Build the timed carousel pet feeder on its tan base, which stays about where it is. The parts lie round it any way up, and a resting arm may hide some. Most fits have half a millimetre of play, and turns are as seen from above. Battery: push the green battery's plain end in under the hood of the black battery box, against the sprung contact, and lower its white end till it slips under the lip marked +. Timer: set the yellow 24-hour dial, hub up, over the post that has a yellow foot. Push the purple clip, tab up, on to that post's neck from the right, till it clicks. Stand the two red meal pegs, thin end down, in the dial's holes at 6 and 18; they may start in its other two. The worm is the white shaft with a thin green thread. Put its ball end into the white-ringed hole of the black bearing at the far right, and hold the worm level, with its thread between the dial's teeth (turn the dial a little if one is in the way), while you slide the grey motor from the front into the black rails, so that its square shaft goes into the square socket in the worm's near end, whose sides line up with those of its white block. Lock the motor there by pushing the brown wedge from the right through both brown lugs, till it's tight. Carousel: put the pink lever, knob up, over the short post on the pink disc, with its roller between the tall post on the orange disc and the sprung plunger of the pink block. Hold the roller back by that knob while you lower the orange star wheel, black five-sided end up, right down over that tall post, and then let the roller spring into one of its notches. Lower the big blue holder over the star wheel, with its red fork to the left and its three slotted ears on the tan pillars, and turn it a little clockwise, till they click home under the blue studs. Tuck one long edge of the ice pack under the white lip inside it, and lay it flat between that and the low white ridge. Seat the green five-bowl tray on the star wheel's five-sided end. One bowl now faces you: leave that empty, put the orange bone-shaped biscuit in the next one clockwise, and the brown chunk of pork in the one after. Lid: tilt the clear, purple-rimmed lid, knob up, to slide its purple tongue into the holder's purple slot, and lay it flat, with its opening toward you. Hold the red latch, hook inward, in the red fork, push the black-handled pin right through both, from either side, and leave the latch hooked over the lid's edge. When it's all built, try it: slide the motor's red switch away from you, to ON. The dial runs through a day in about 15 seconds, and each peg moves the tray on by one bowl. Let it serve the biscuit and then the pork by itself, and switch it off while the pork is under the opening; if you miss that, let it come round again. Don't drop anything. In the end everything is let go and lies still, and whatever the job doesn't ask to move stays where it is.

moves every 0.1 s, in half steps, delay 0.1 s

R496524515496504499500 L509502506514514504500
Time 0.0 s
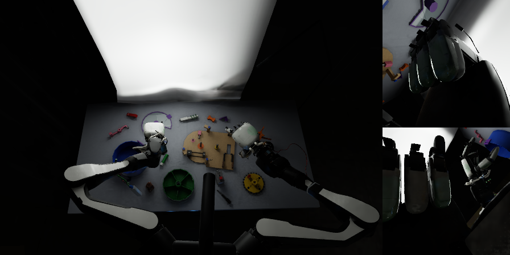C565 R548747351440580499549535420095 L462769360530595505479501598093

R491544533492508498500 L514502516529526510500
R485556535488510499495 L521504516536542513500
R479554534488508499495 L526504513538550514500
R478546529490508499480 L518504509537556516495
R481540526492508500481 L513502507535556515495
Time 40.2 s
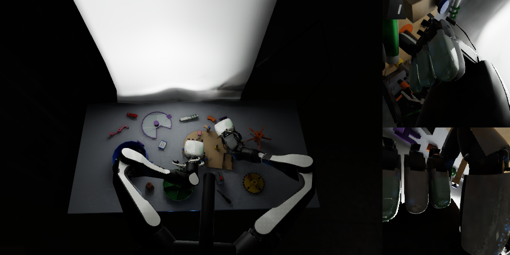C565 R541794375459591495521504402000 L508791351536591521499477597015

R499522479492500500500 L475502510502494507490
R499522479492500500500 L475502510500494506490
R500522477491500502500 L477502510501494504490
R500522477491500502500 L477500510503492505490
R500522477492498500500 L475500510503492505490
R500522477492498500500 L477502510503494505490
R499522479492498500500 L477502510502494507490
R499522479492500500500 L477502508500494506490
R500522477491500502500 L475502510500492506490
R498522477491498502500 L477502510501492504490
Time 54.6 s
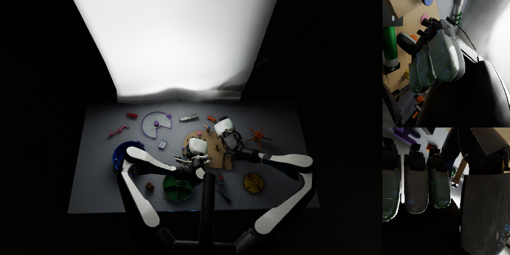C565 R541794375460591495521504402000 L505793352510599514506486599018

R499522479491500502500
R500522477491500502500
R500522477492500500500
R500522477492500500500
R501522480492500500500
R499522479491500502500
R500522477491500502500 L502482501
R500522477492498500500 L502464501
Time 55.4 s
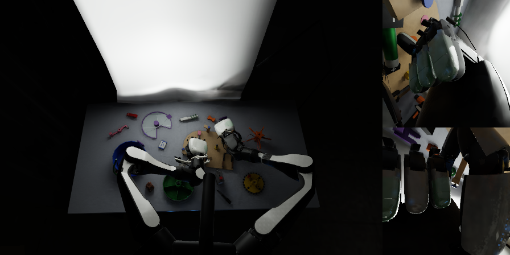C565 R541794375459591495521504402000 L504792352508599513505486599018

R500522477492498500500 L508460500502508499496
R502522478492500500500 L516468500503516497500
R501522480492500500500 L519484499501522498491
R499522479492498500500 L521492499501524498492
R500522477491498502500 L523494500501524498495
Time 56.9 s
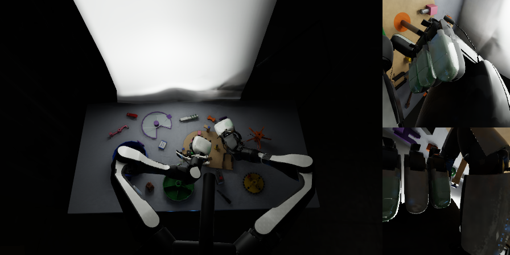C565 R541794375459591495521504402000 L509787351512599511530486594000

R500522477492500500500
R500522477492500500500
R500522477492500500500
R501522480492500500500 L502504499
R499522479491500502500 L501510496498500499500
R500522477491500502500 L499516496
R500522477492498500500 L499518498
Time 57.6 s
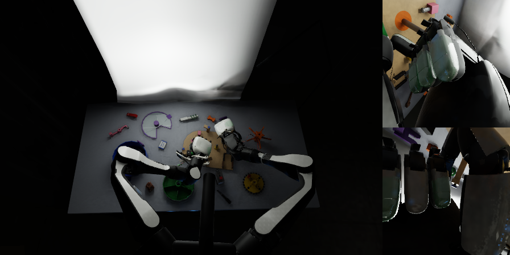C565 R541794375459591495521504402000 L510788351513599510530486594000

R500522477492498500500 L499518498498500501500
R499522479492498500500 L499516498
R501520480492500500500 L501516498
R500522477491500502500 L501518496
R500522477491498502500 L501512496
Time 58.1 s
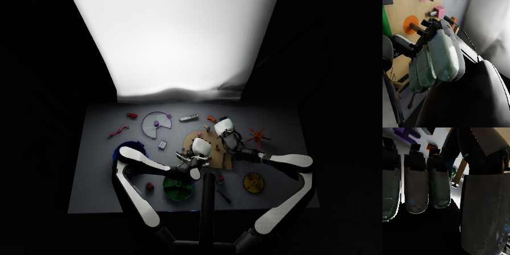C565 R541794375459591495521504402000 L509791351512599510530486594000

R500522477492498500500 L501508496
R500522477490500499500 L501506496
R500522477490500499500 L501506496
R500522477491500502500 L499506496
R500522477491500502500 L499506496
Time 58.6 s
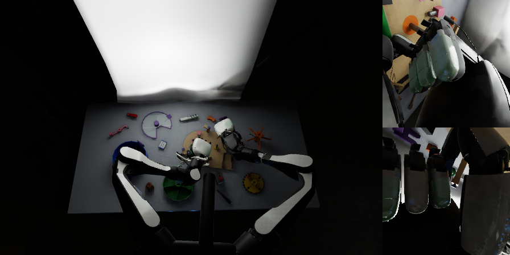C565 R541794375460591495521504402000 L509791351512599511530486594000

R499522479491500502500 L499506496
R499522479491500502500 L499508496
R500522477491500502500 L499506496
R500522477491500502500 L501506496
R500522477492500500500 L499506496
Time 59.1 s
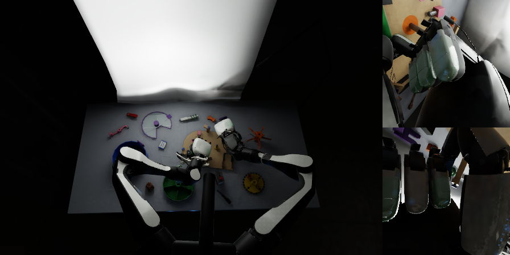C565 R541794375459591495521504402000 L509791351512599511530486594000

R499522479492498500500 L499506496
R499522479492498500500 L501506496
R500522477492500500500 L501506496
R500522477491500502500 L499506496
R500522477491498502500 L499506496
R501522480492498500500 L499506496
R499522479492500500500 L499506496
R500522477490500499500 L499506496
R500522477490500499500 L501506496
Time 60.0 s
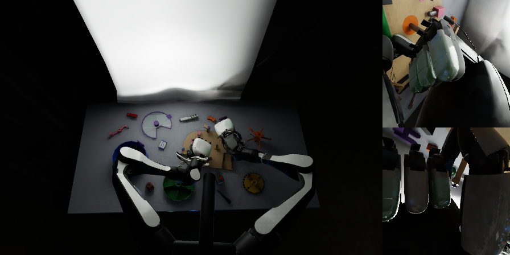C565 R541794375459591495521504402000 L509791351512599511530486594000

R500522477491500502500 L501506496
R499522479491500502500 L501506496
R500522477491500502500 L499504496
R502498484491500502500 L499482498
R503476490491500502500 L501460498
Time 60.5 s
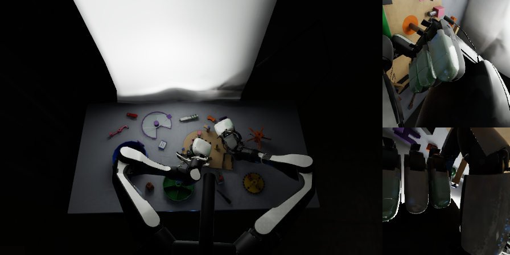C565 R541794375460591494521503402000 L509791350512599511530486594000

R501454496493500502500 L503436490502502499500
R501436513 L506418485507504496500
R518422527508490510500 L537424462503512490500
R535418534512482518500 L567436443495518486500
R577414539513476514500 L601466446491524485514
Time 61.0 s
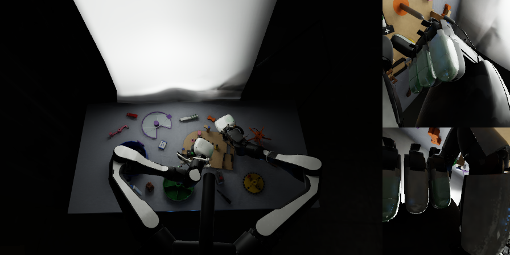C565 R541781376454588489530503405000 L515778343516599507536488592000

R605414542513474507500 L623486456491526485510
R623412545510478503500 L632502462489526487519
R627414544505480497500 L633506467487526488516
R622412538500484494500 L630508460486528490525
R625412537500486485500 L628508455486530490520
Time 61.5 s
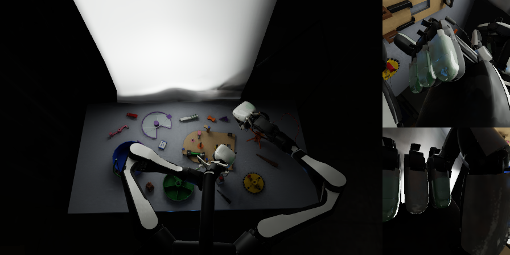C565 R563762384455587482550508414000 L543779332525596490555495584016

R607416532497492487500 L621506439486532490524
R592422528497496489500 L613504430488532491518
R565438521498498491500 L597502428490528491514
R543450516497500495500 L584502431491526494509
R518472509 L563502448495520497506
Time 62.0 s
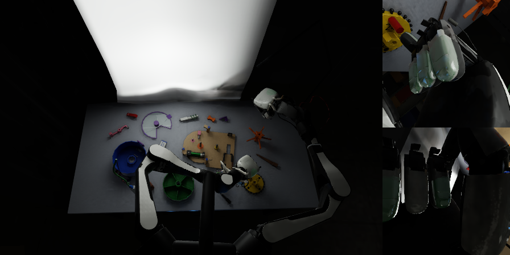C565 R584747389465591477553499415000 L567782315525592472573500568035

R501488504 L547502463497514497505
R498496501 L527498484499506496505
L510496501
L501496511
L501496513
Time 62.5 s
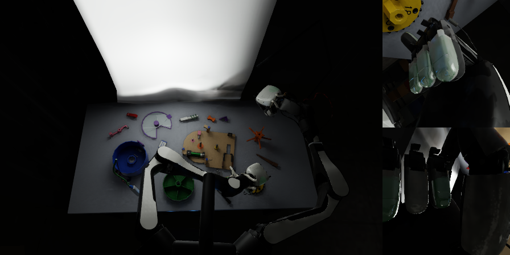C565 R585745390465591477554499416000 L573783309525591466578501563036

L499496512
L499494510
L499494510
L501494511
L501494513
L501494511
L501494511
L501494511
L499494510
L499494510
L500494508
L500496508
L500496508
L500496508
L500494508
L500494508
L500496506
L500498506
L501498504
L501496504
L501496504
L508508519
L512516532
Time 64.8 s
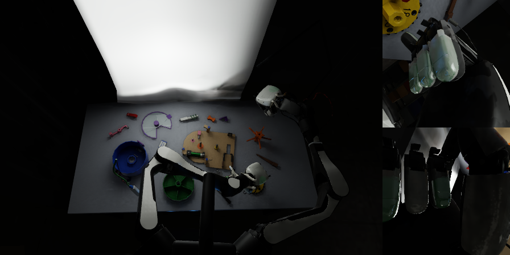C565 R585745389465591477554499416000 L573783310526591467578501563036

L510516532
L508518523
L509520513
L508520508
L506516508
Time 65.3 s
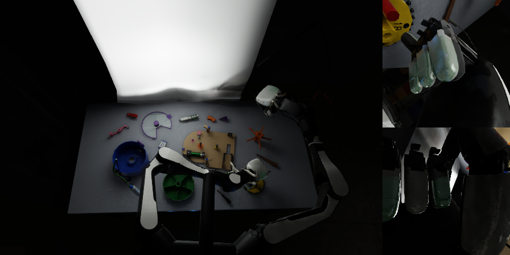C565 R585745389465591477554499416000 L575788316526591468577500564036

L505514505
L506514502
L504514499
L504514499
L502508499
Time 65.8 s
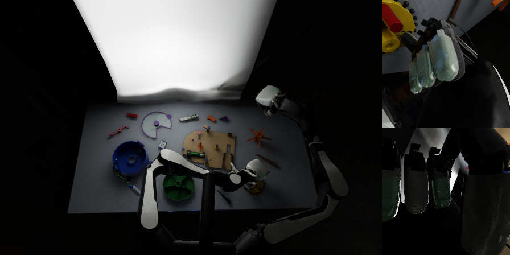C565 R585745389465591477554499416000 L576791316526591468577500564036

L502502501502498501495
L502502501502498501495
hold
hold
hold
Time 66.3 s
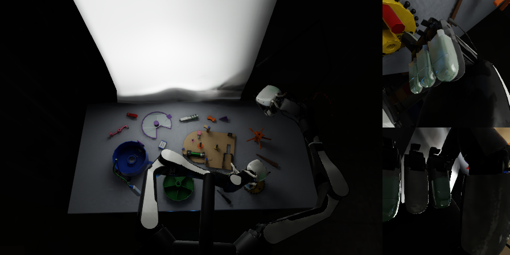C565 R585745389465591477554499416000 L576792316526591469577500564036

hold
L500500500500500500489
L498500501500500500489
L498500501500500500492
hold
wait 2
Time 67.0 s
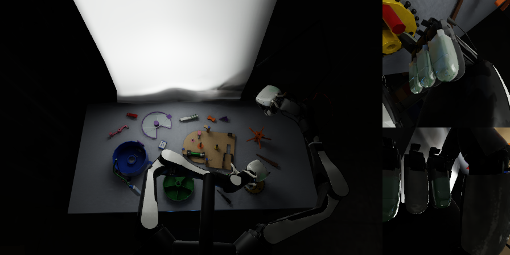C565 R585745389465591477554499416000 L576792316526591469577500564026

hold
L499500502500500500485
L499500502500500500485
L499500502500500500489
L499498502500500500489
L500498500500500500489
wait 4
L501474502
L501450502
L486430521499490498490
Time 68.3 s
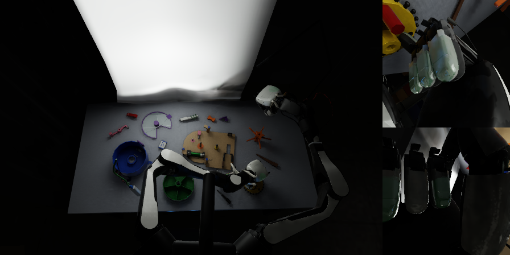C565 R585745389465591477554499416000 L575791315525591468577501564024

L471422540499480496490
L452444556501474498490
L444464562502474499490
L445472560502474501490
L460478543502482501490
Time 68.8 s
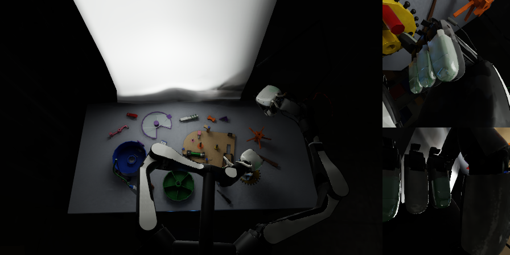C565 R585745389465591477554499416000 L565778326532591473563501577024

L464478542502484499490
L457480547502480499490
L448478555502478501490
L459482547502482501490
L459484547502482499490
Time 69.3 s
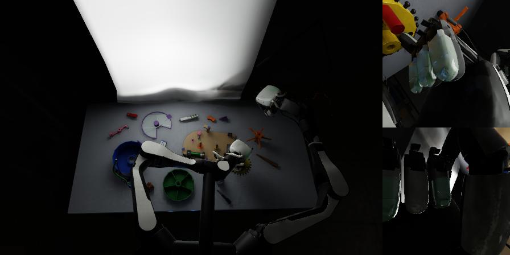C565 R585745389465591477554499416000 L556775336535591478552501585024

L456484549502480499490
L448482555502478499490
L459484547504482499490
L457488547504480499490
L454488548502478499490
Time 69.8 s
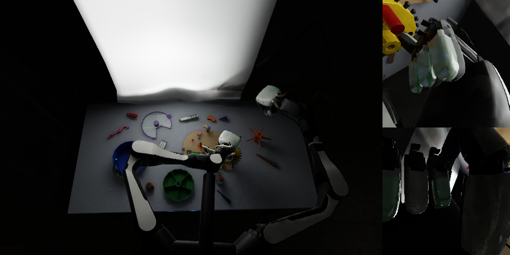C565 R585745389465591477554499416000 L545772348538591486536499593024

L449486553502476499490
L459488545502480499490
L463496538502482501490
L469502533500484500490
L471504532500484500490
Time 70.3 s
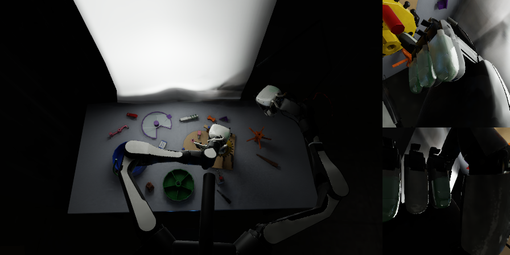C565 R585745389465591477554499416000 L536771356540591492522499598024

L474504528500484500490
L477504523500488500490
L489502512
L496506507
L499510504
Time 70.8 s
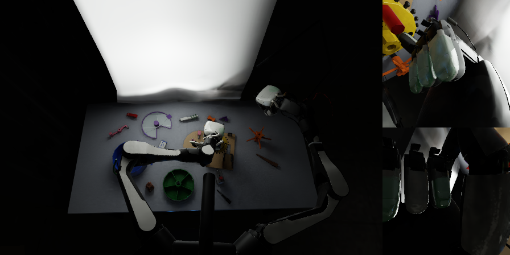C565 R585745389465591477554499416000 L531773361541591495513500599024

L501514504500498500490
L501514502
L503512503
L504510501
L504506501
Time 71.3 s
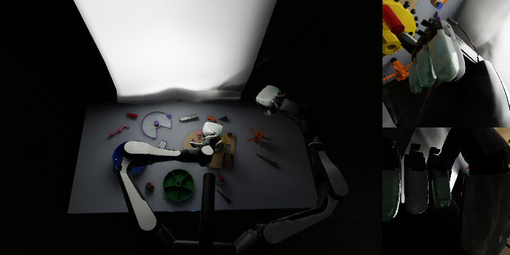C565 R585745389465591477554499416000 L530776361540591495511500599024

L504500501
L506496502
L504496501
L504496501
L504496501
L506496502
L506496502
L504496501
L504498501
L504496501
L504498501
L504498501
L504498501
L504498501
L504498501
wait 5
L502504501
L504510501498504501490
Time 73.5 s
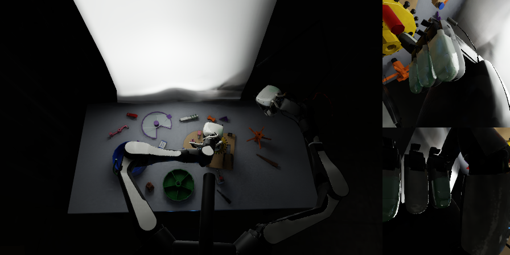C565 R585745389465591477554499416000 L531776361541591496512499599024

L502512499
L501516498
L499518498
L499514498
L499514498
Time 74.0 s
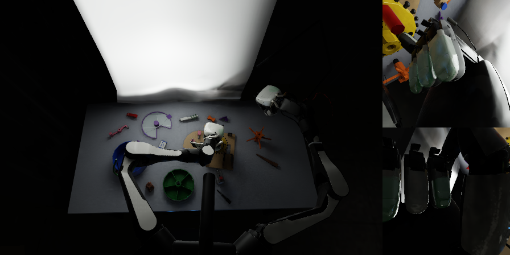C565 R585745389465591477554499416000 L532778362540591494513500599024

L500500500
hold
hold
L498504499
hold
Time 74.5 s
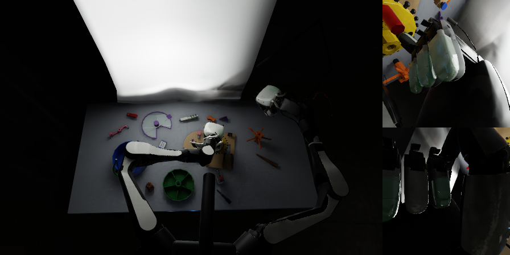C565 R585745389465591477554499416000 L532778362540591494514500599024

L498496499
L499490498
L500490500
L500494500
hold
hold
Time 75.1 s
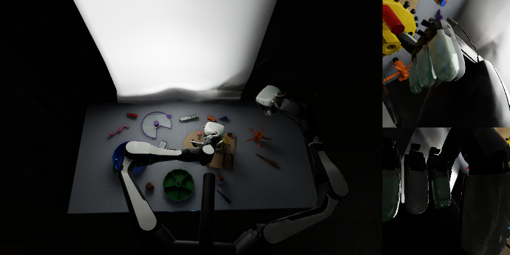C565 R585745389465591477554499416000 L532777362540591494514501599024

hold
L494502498
L492504498
L494504498
L496502499
L499502498
L498502499
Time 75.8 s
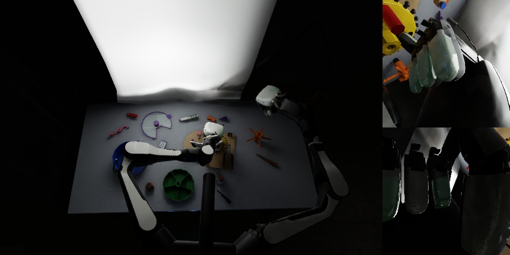C565 R585745389465591477554499416000 L531777361540591494514501599024

L500502500
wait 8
L500502500
L500504500
hold
hold
hold
hold
L500502500
hold
L501504498
L503502497
L501502496
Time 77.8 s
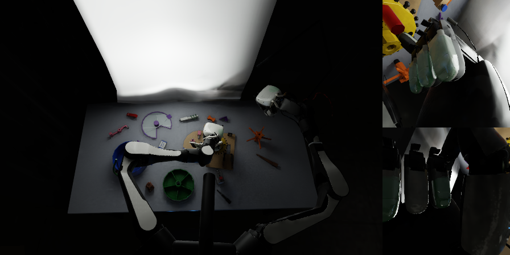C565 R585745389465591477554499416000 L531778361540591494514501599024

L497500495
L494500498
L494502500
L495502503
L497502505
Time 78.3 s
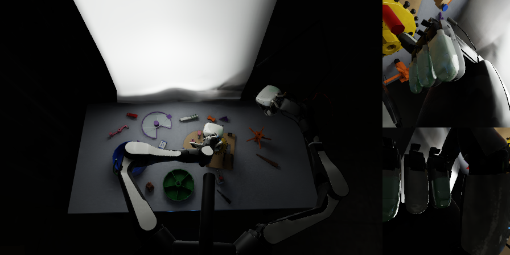C565 R585745389465591477554499416000 L531778361540591494514500599024

L498502506
L500502506
L503502503
L504502501
L504502499
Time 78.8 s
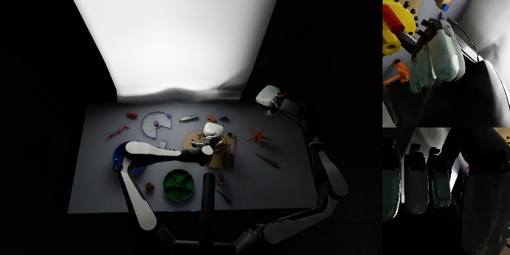C565 R585745389465591477554499416000 L532779361540591493514501599024

L505502497
L501502496
L500502494
L497500495
L493502496
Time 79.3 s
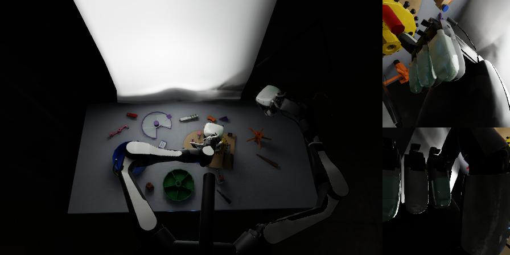C565 R585745389465591477554499416000 L532779361540592494513500599024

L492502498
L491502502
L493502504
L496502507
L498504506
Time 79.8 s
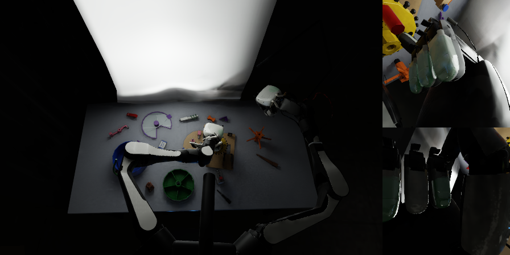C565 R585745389465591477554499416000 L531779361541591494515500599024

L500504506
L503502503
L504500501
L502500501
L501500498
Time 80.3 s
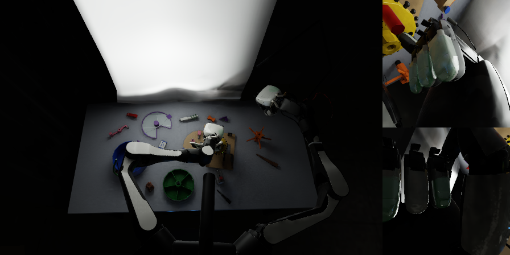C565 R585745389465591477554499416000 L532780361540591493514501599024

L499500498
hold
hold
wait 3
L498506501
L498512501
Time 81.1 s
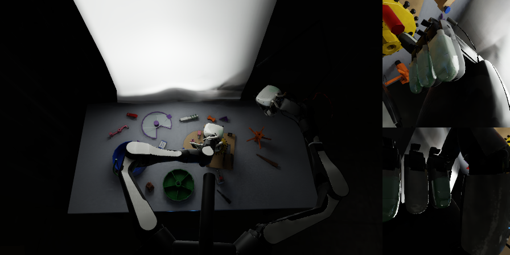C565 R585745389465591477554499416000 L532780361540591494514501599024

L498510499
L500512500
L500516500
L500514500
L499514502
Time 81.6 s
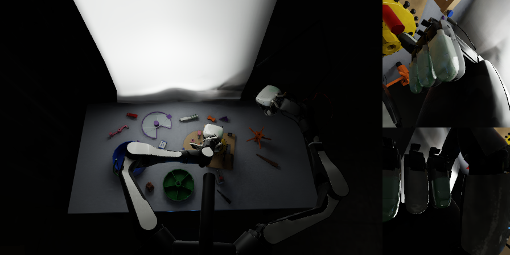C565 R585745389465591477554499416000 L531782361541591494514500599024

L500516500
L500512500
L500512500
L500516500
L499514502
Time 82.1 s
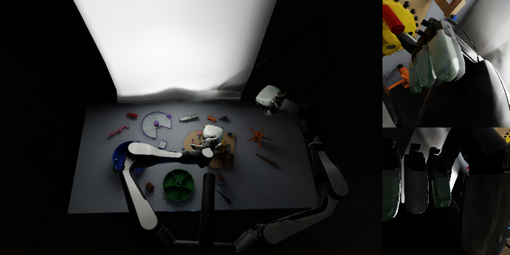C565 R585745389465591477554499416000 L531785361541591494514500599024

L499512502
L500514500
L500512500
L500508500
L499504502
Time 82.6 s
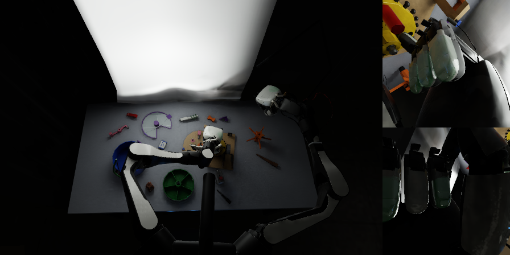C565 R585745389465591477554499416000 L531787361540591494514500599024

L500500500
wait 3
L501502498500500500516
L501502498500500500516
L500502500500500500512
L500502500500500500507
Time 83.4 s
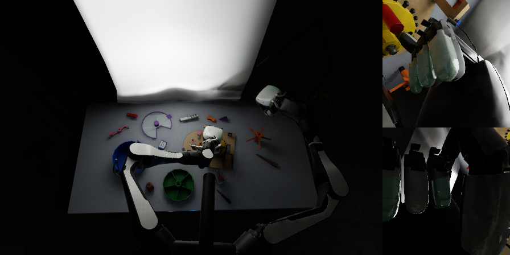C565 R585745389465591477554499416000 L532787361540591494514500599027

L501502498498500499505
hold
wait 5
L496474501
L491446502
L472436503502500499496
